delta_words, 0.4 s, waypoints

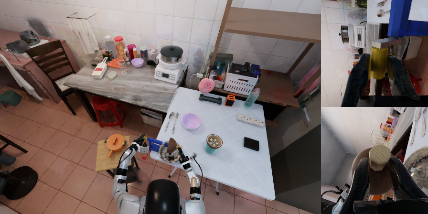R 106 916 416, -38 -23 89, 12 95 30, 25. L -130 888 491, 44 29 85, -10 96 -28, 20. Camera 1034, -1 76 65, 100 2 0

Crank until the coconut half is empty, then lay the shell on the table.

R left 5 down 1 near 2 ccw 1 close 25 L down 55 near 30 tipnear 3 cw 2 tipleft 1 close 20
